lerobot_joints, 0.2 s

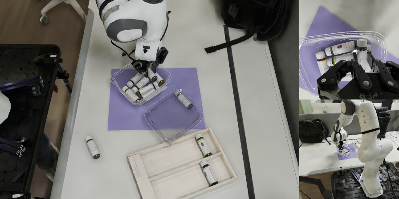R joints 17 32 3 -126 2 158 73, 511 190 41, -2 2 -100, 83 56 0, 32. Camera 525 -445 878, -1 53 -85, 100 2 0
{"j1.pos": 17.3, "j2.pos": 32.3, "j3.pos": 3.0, "j4.pos": -125.6, "j5.pos": 2.3, "j6.pos": 157.7, "j7.pos": 73.1, "grip.pos": 36}

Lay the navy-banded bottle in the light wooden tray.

{"j1.pos": 17.6, "j2.pos": 32.3, "j3.pos": 2.8, "j4.pos": -125.6, "j5.pos": 2.3, "j6.pos": 157.7, "j7.pos": 73.2, "grip.pos": 35}
